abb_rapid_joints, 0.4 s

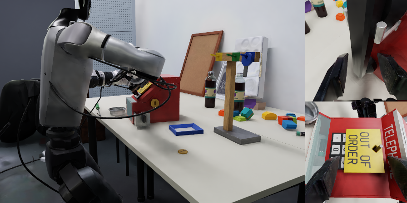R joints -70 -41 64 -41 43 62 -16, 273 59 136, 54 66 -52, 76 -12 64, 73. L joints -38 39 -1 32 -17 10 -66, 377 164 87, 52 -79 -33, -83 -56 2, 43. Camera -95 -803 259, 42 89 -19, 91 -42 -1
T_ROB_R: MoveAbsJ [-69.8,-40.7,64.3,-41.1,43.2,61.6,-15.9], vmax, fine, tool0;
T_ROB_R: g_MoveTo 72.8;
T_ROB_L: MoveAbsJ [-37.9,39.2,-1.3,32.1,-16.6,9.7,-66.5], vmax, fine, tool0;
T_ROB_L: g_MoveTo 43.3;

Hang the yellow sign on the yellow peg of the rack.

T_ROB_R: MoveAbsJ [-71.2,-41.1,65.7,-40.6,44.2,60.1,-17.0], vmax, fine, tool0;
T_ROB_R: g_MoveTo 72.4;
T_ROB_L: MoveAbsJ [-37.9,39.2,-1.3,32.1,-16.6,9.7,-66.4], vmax, fine, tool0;
T_ROB_L: g_MoveTo 42.8;
